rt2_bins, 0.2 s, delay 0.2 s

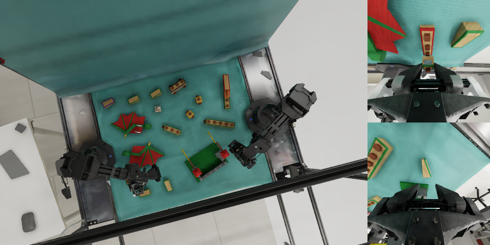R -158 -260 87, -3 3 -100, -89 -46 2, 49. L -153 315 63, -2 51 -86, -100 -6 -1, 31. Camera -94 22 1495, 12 -4 -99, -24 -97 1

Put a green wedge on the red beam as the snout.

0 128 128 128 128 128 128 63 128 128 128 128 128 128 255
